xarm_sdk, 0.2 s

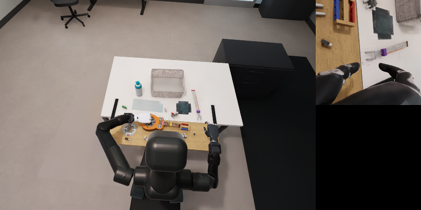R 426 -321 175, 61 33 -72, 77 -6 63, 29, tips -17 93 167, -16 146 178, -33 104 137, -39 104 115, -53 104 115. L 455 132 85, -1 -19 -98, -5 -98 19, 7, tips 42 114 145, 40 153 143, 50 116 106, 63 116 91, 86 113 82. Camera -88 29 1286, 52 3 -86, 8 -100 2
right.set_servo_cartesian([426.3, -321.5, 174.7, 138.5, -17.0, 100.1])
right.set_gripper_position(371)
right.move_thumb(-16.5, 93.3, 167.5)
right.move_index(-15.8, 146.0, 177.7)
right.move_middle(-33.4, 104.4, 136.7)
right.move_ring(-38.9, 104.2, 115.3)
right.move_little(-53.5, 103.9, 114.7)
left.set_servo_cartesian([454.8, 131.6, 85.2, 169.1, 0.0, -3.0])
left.set_gripper_position(101)
left.move_thumb(41.6, 113.9, 145.4)
left.move_index(40.2, 153.2, 143.3)
left.move_middle(49.9, 116.3, 106.3)
left.move_ring(62.6, 115.7, 91.1)
left.move_little(85.6, 113.3, 82.0)

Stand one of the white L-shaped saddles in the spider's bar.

right.set_servo_cartesian([426.2, -321.3, 174.6, 138.5, -17.0, 100.1])
right.set_gripper_position(419)
right.move_thumb(-16.5, 93.8, 167.3)
right.move_index(-15.8, 145.2, 177.5)
left.set_servo_cartesian([455.2, 132.6, 78.6, 169.9, -0.2, -3.4])
left.set_gripper_position(0)
left.move_thumb(41.5, 113.8, 145.4)
